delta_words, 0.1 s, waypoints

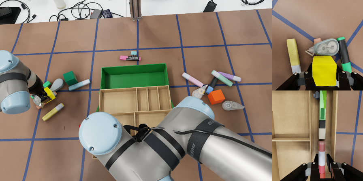R -83 629 64, 0 100 0, 6 0 -100, 22. L -471 751 324, -9 99 5, -59 -10 80, 50. Camera 793, -5 91 41, 100 5 0

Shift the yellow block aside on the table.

R up 15 tipaway 0 open 1 L up 15 tipaway 0 close 40
